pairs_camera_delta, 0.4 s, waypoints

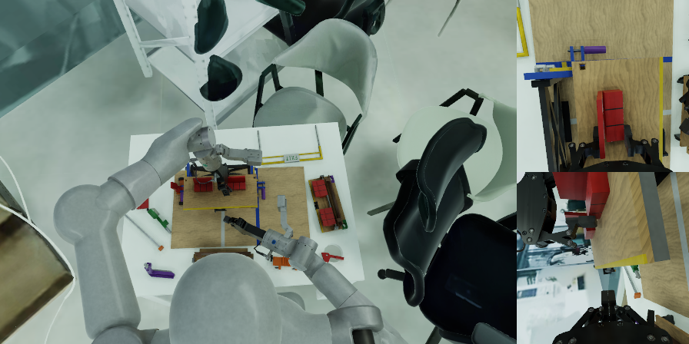R -95 148 1185, -87 -35 34, 16 46 87, 0. L -96 40 1215, 26 48 84, 4 86 -51, 28. Camera 1278, -1 -40 -92

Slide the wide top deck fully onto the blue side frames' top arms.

R: position x=-11 y=+5 z=+7 rotation rx=-0.3 ry=-1.1 rz=+0.5 | L: position x=+0 y=+0 z=+0 rotation rx=+0.1 ry=-0.1 rz=+0.0 grip=-28
